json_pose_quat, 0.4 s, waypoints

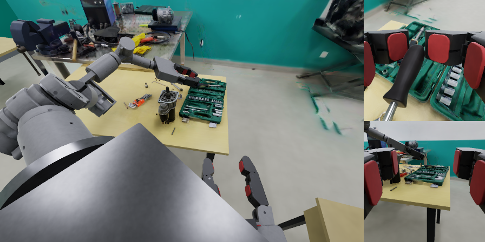R 380 113 206, 66 75 3, 75 -66 -1, 106. L 783 572 115, 77 -45 -46, -52 -86 -4, 2. Base. Head 46 48. Camera 118 44 675, 47 48 -75, 71 -70 0
{"right": {"position": [0.380, 0.113, 0.206], "rotation": [0.301, -0.635, -0.283, -0.653], "gripper": 0.106}, "left": {"position": [0.783, 0.572, 0.115], "rotation": [0.124, 0.819, -0.239, 0.507], "gripper": 0.002}, "base": [0.000, 0.000, 0.000], "head": [0.799, 0.843]}

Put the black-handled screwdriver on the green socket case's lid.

{"right": {"rotation": [0.300, -0.635, -0.283, -0.653], "gripper": 0.105}, "left": {"position": [0.869, 0.478, 0.095], "gripper": 0.000}}
